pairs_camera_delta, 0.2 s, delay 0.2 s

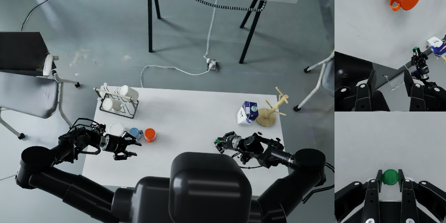R 277 162 1207, -38 6 92, 66 -69 31, 31. L -142 178 1046, 77 29 56, 42 -90 -12, 50. Camera 1222, -1 -42 -91

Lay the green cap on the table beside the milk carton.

R: position x=+109 y=-39 z=+10 rotation rx=+0.3 ry=+2.8 rz=+5.8 grip=-6 | L: position x=+0 y=+0 z=+0 rotation rx=+0.0 ry=+0.0 rz=+0.1 grip=-1
